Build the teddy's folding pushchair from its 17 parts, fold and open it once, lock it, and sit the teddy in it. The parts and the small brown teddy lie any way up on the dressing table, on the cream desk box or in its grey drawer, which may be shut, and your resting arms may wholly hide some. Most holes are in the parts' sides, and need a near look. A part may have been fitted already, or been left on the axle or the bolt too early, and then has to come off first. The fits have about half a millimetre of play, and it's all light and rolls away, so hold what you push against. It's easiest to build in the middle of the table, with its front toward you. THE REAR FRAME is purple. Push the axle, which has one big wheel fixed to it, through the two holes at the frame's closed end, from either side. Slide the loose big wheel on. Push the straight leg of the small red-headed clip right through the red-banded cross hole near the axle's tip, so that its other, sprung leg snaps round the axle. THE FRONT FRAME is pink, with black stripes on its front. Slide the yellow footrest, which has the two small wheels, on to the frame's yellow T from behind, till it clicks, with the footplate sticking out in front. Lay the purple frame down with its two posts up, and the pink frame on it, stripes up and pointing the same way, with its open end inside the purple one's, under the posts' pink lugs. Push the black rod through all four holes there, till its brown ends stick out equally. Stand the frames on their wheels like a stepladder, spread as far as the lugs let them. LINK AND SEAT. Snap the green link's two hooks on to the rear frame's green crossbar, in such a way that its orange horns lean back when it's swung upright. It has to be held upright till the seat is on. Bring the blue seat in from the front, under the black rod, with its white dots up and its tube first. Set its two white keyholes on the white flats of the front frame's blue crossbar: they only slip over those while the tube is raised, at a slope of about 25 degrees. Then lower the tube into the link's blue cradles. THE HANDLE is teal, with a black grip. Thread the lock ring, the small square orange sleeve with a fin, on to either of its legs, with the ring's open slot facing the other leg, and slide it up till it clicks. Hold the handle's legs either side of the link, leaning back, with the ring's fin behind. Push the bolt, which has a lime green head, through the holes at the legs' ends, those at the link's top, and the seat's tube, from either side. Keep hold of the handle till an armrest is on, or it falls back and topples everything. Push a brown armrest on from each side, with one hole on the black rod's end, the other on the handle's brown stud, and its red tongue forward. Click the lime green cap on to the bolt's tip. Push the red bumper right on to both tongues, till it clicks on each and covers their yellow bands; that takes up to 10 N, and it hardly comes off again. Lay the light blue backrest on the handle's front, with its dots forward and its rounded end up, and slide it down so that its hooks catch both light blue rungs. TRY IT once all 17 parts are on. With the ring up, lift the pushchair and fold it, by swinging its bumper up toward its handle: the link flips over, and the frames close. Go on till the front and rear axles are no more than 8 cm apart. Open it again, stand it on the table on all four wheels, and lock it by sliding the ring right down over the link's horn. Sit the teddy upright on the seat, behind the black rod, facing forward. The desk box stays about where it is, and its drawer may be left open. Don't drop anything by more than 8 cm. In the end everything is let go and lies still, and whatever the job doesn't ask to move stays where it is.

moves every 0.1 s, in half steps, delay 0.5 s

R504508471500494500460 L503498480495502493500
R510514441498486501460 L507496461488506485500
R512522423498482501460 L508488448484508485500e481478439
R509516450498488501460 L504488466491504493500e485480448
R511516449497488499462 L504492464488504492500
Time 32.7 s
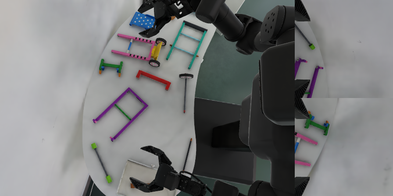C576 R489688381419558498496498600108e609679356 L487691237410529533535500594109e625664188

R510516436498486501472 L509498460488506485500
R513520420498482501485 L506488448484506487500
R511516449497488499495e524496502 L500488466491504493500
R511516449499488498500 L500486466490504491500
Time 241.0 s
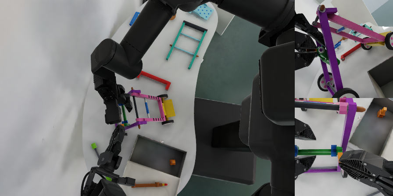C576 R479703286517596477403513480034e531605348 L477696270522534591435575488008e516617178

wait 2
R503514497
R504526494
R503528492
R500524496
R499516498
R500514500e502520506
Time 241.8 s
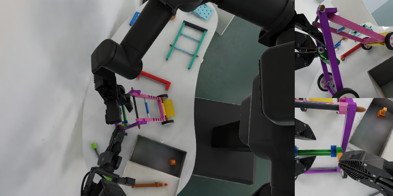C576 R479704286517596477403513480034e531606348 L477696270522534591435575488008e516617178

R499514498e502522506
R502514495
R501512497
R497508499
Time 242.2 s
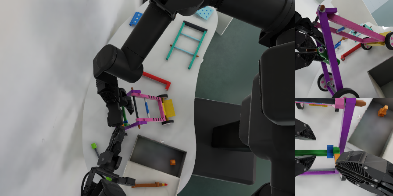C576 R480708284518596477403513480034e531609347 L477696270522534591435575488008e516617178

R499508498
R497504499499500503466
R498502501501500502466
R500500500500500500476
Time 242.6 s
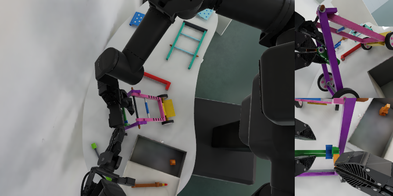C576 R480711284518596478403513480034e531612347 L477696270522534591435575488008e516617178

R500500500500500500493e502508506
R500500500500500500493e502508506
R500500500498502501493
hold
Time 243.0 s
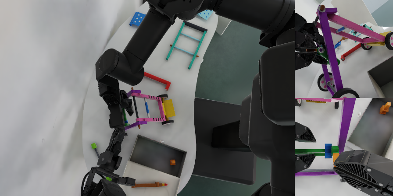C576 R480712284517596477403513480016e531613347 L478696270522534591435575488008e516617178

hold
hold
hold
R500500500500500500517
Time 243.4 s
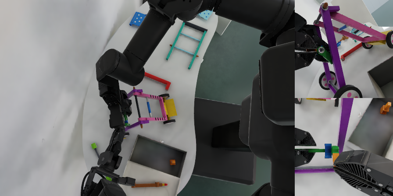C576 R480712284517596478403512480008e531614347 L478696270522534591435575488008e516617178

R500500500500500500517
R500500500500500500514
R501500502500500500506
hold
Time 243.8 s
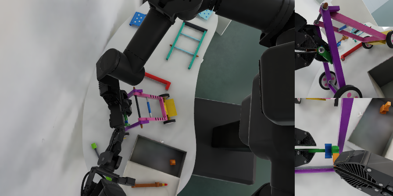C576 R480712284517596477403512481008e531614347 L478696270522534591435575488008e516617178

hold
hold
hold
hold
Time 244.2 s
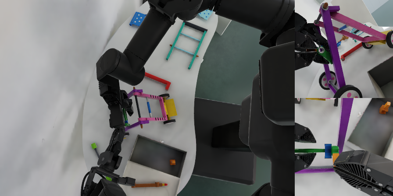C576 R480712284517596477403512481023e531614347 L477696270522534591435575488008e516617178

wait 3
R495484504
R492468507
R488454509
R490452508
R486434514
R484416519
R478406521
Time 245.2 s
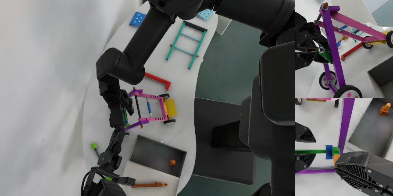C576 R480710284517596477403513480024e531613348 L478696270522534591435575488008e516617178

R479406519e508464514
R486442509e505482507
R492478501
hold
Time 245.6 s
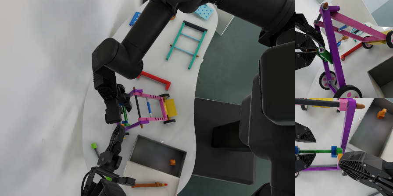C576 R479700287518596477403513480024e532607350 L478696270522534591435575488008e516617178

hold
R509484524506492504500 L504500500498500507494
R518468549510484509500 L507498502495500515494
R519458561511482511500 L511498502494500517494
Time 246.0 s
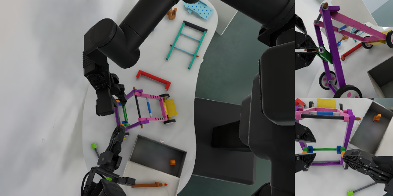C576 R475685290517596477403512481024e533601353 L478696270522534591435575488008e516617178

R512470543507488508500 L511498502496500512494
R514472544507488508500 L511498502496502512494
R520470554508484510500 L513498501496502517494
R520462565511484511500 L514498503496500519494
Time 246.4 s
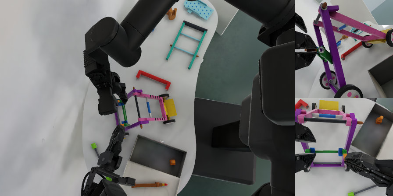C576 R477684293516597480403511477024e534599355 L478696270521536591432572487008e517616177

R514474544507488508500 L511498502499500513494
R514478544507490506500 L507500502
R520480559507488508500 L504500500
R522476571508486510500
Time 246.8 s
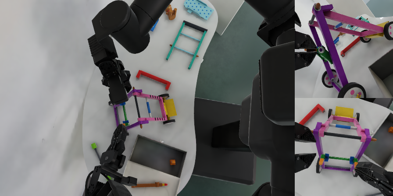C576 R480677302511599487406506467024e539593363 L479695270517541590425564485008e519614173

R518484549507490506500
R518490549506492504500
R523492560507490506500
R525492572507490508500
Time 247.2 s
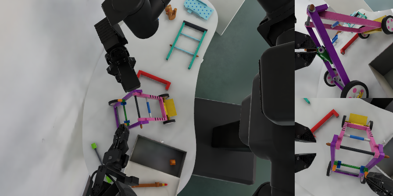C576 R484672313506600493409503459024e546588370 L480695270513543589420558484008e521613170

R518494549504492505500
R518496549503494503500
R521498561504492505500
R527500571505492507500
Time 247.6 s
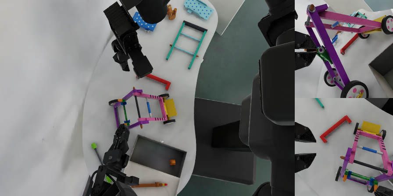C576 R488669324502600498413501451024e554586378 L481695270513543589420558484008e522613170

R520500548503494503500
R520500548503494503500
R521500561505492507500
R526500574505492507500
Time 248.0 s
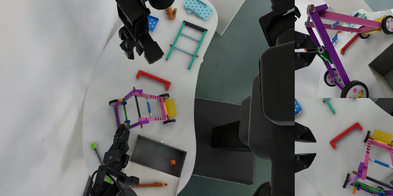C576 R491668335497600502416499446024e562586385 L481695270514543589420558484008e522613170

R520500548503494503500
R518500547503496503500
R522500558506492504500
R527500571504492505500
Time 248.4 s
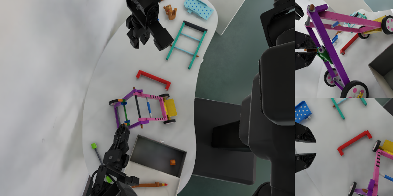C576 R496668347493600505419497441024e571588391 L481695270514543589420558484008e522613170

R518500549501494504500
R517500551504496505500
R521500561507494506500
R526502569504492505500
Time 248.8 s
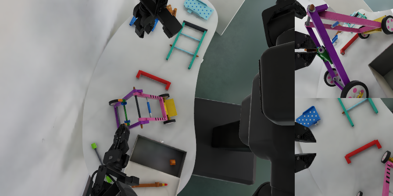C576 R500668358490599508423497436024e581592396 L481695270514543589420558484008e522613170

R517502549501494504500
R515508552504496505500
R520514559505492507500
R524520568505492507500
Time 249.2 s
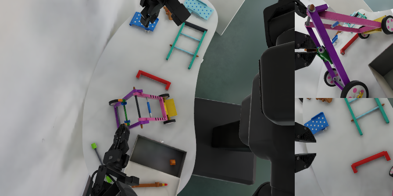C576 R504668370486598510427497432024e590596400 L481695270514543589420558484008e522613170

R516512547503496503500
R516524541503496503500
R516536547505490507500
R523548555505490507500
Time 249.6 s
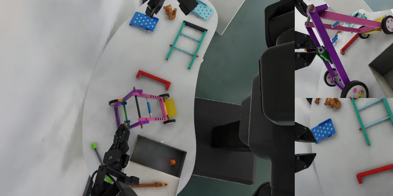C576 R508669381482597513431497427024e598601401 L481695270514543589420558484008e522613170

R517534539503496503500
R516542530503496503500
R512554532504490505500
R520568535503490503500
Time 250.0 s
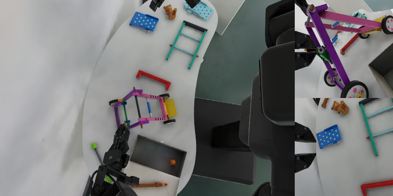C576 R511673391477596515436496423024e605606402 L481695270514543589420558484008e522613170

R514546527
R516548524503496501500
R512558527504492505500
R520572531504492505500
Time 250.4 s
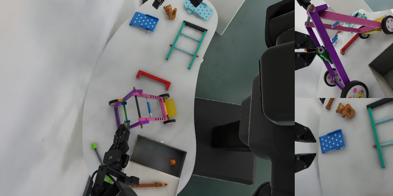C576 R514681399471594517441497419024e610610402 L481695270514543589420558484008e522613170

R517550521503494501500
R516550520503494501500
R511558528504492505500e513522495
R520570531505494502500e515524494
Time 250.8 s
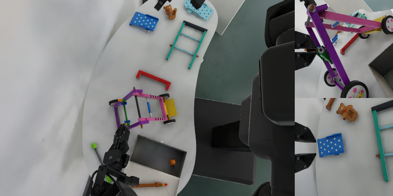C576 R515692405467593518446497416024e613613402 L481695270514543589420558484008e522613170

R512546519503496503500
R506536515501496504500
R507536519501496504500
R513538518503496501500
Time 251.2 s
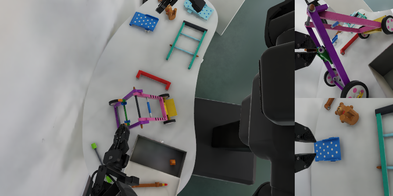C576 R517703410463591519451498413024e616616401 L481695270514543589420558484008e522613170

R511532513
R510526509502498499500
R508520510
R505518509500498500500
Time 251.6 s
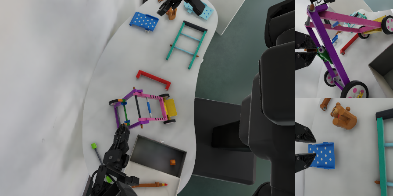C576 R519712414459589519455499411024e618619400 L481695270514543589420558484008e522613170

R504516509501498502500
R505516509
R507516506502498499500
R507512506
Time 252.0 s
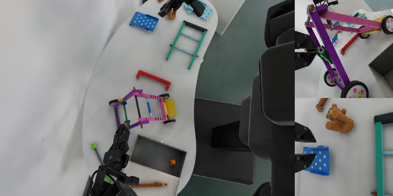C576 R520717417458589520457500410024e619619400 L481695270514543589420558484008e522613170

R503506503
R501504504
R503502501
hold
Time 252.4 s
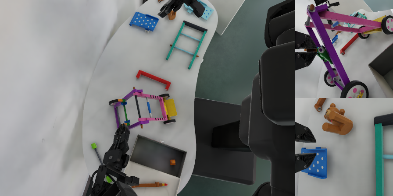C576 R521720418456588520458500409024e619619400 L481695270514543589420558484008e522613170

hold
hold
hold
R491514504
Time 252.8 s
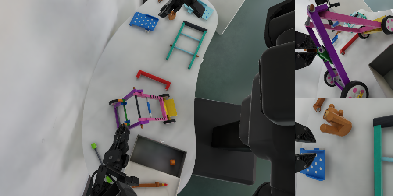C576 R521721418457588520459500409024e618619400 L481695270514543589420558484008e522613170

R485526506
R489530504499498496500
R495526504
R494520507
R497518503
R499518503
R499516503
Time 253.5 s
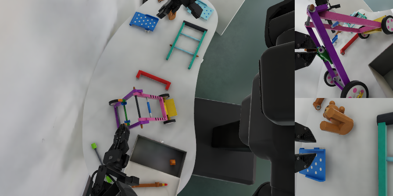C576 R519724419456588520459500409024e614616401 L481695270514543589420558484008e522613170

R500516504
R499512503
R501510502
R501506502499500498476
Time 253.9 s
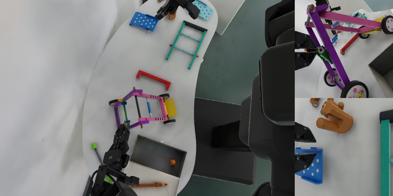C576 R517727420457588519459500409024e606612402 L481695270514543589420558484008e522613170

R503504501499500498476
R502502499500500500484
hold
hold
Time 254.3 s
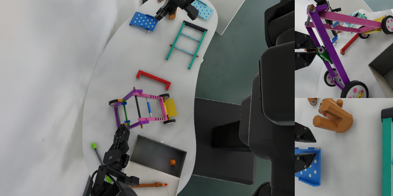C576 R516729420457588519459500409024e603611402 L481695270514543589420558484008e522613170

hold
hold
hold
hold
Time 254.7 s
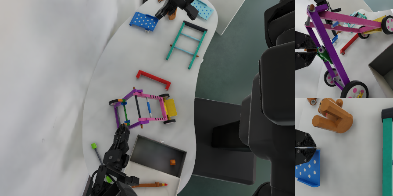C576 R516730420457588519459500409004e603611402 L481695270514543589420558484008e522613170

hold
R505466490498498501497
R509430478499496503497
R498432456500494511497
R492452439500490517497
R510474430499488515497
R510484453499494509497
R512486453499494509497
R515484443502490510497
R524486429500488511497
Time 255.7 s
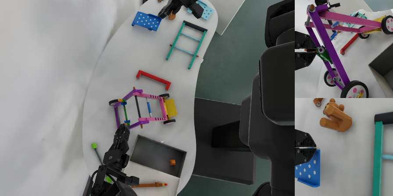C576 R520721412454587517465500406004e618620400 L481695270514543589420558484008e522613170

R515488454500492506497
R517490453500492506497
R517486444502490510497
R524488429500488511497
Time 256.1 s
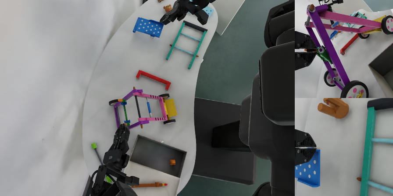C576 R522719403448584515470498405004e628626396 L481695270514543589420558484008e522613170

R517490453498492507497
R517488453498492507497
R518486446502490510497
R525488431501488508497
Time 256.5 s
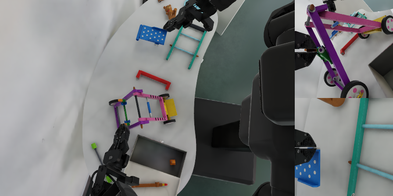C576 R526717392443581511477498403004e637630391 L481695270514543589420558484008e522613170

R520492452500492504497
R518492451500492506497
R520488441502490510497
R527490425499488509497
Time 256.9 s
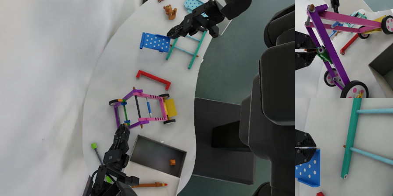C576 R530715380438578507484497401004e645631386 L481695270514543589420558484008e522613170

R521494449498492505497
R520494450498492505497
R521490443501490508497
R527490425499488509497
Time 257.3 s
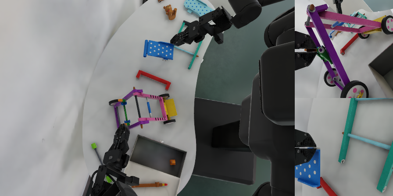C576 R534712370433574504491498400004e652630381 L481695270514543589420558484008e522613170

R521496447500492504497
R521496449500492504497e508476499
R521490443501488508497e508472499
R531492424498486507497
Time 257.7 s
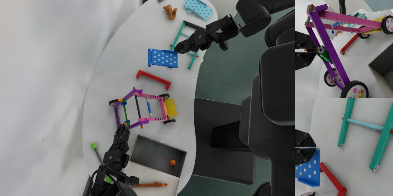C576 R538711358429570499499498400004e657628377 L481695270514543589420558484008e522613170

R523496447498492505497
R521494447498492505497
R522490440500490506497e495484510
R526490428500488506497e489484517
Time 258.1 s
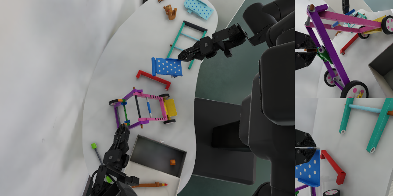C576 R541709347425566495506499400004e661624374 L481695270514543589420558484008e522613170

R521496447500490504497
R507498446499494503497
R495498436499496503497
R487492420498494505497
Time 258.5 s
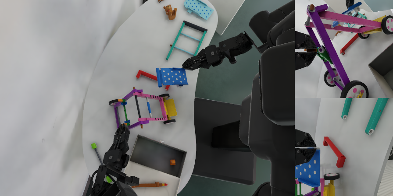C576 R546707336422562490513499401004e662621374 L481695270514543589420558484008e522613170

R488492447500496504497e472540517
R479490455e470548511
R472492455
R468488454
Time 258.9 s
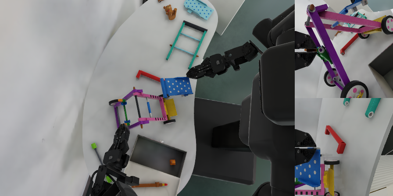C576 R549706324421560486518501402004e660622376 L481695270514543589420558484008e522613170

R472490466
R480490480
R479490489e482524503
R479490495e479522506
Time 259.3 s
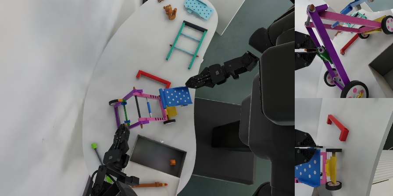C576 R547706313421560485520501402004e655632377 L481695270514543589420558484008e522613170

R479490495
R480492497
R480492497
R481490496
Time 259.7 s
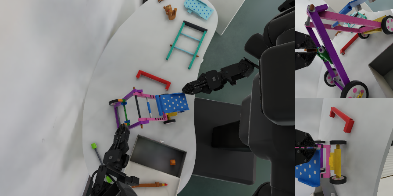C576 R543705307421559484520500402004e653641374 L481695270514543589420558484008e522613170

R482490498e479514508
R487494499e482506513
R492496501
hold
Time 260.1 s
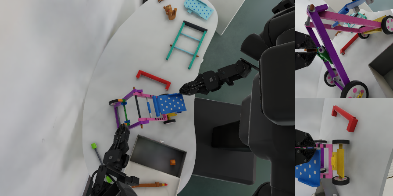C576 R540704306421559484520501402004e650645374 L481695270514543589420558484008e522613170

hold
hold
R494498500
R487496499
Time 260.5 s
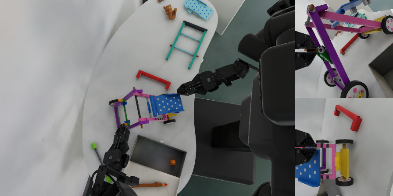C576 R537703306421559484520500402004e648648374 L481695270514543589420558484008e522613170

R482490498
R481486496498500501497
R481486496e476518505
R478486500e473518508
R470484494
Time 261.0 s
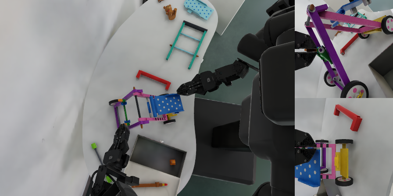C576 R537703306421559484520501402004e647649375 L481695270514543589420558484008e522613170

R463482493
R454472492
R468478495e464528494
R482484498e479508506
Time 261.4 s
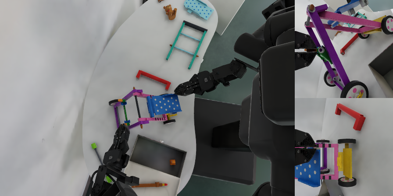C576 R534701305421559484520500402004e644653373 L481695270514543589420558484008e522613170

R496498501
hold
hold
R484500497499500498497
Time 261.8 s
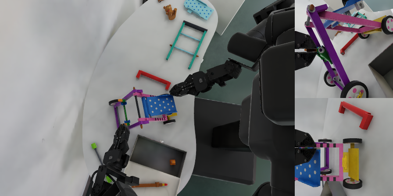C576 R528699304421560484520500402004e638660371 L481695270514543589420558484008e522613170

R469498492
R471492496
R473484497e468516499
R474482495e458520497
R464476494
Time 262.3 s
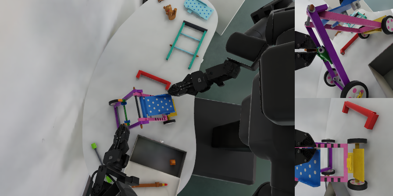C576 R527698303421559483520500402004e636661371 L481695270514543589420558484008e522613170

R461476493
R472482500
R486490503
R496498501
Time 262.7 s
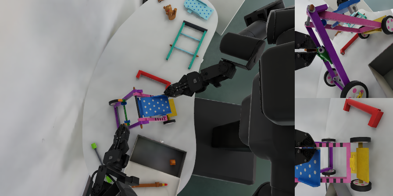C576 R522697302422560483520499402004e630666369 L481695270514543589420558484008e522613170

hold
hold
hold
hold
